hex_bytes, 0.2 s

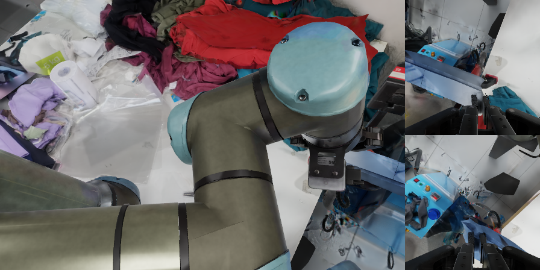R 337 462 117, 5 97 23, -99 7 -11, 9. L 170 465 216, 34 92 19, -93 29 24, 9. Camera 756, -13 86 49, 99 15 0

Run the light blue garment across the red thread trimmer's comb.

7B5879804800800800FEF7D28877D3800800800FFF
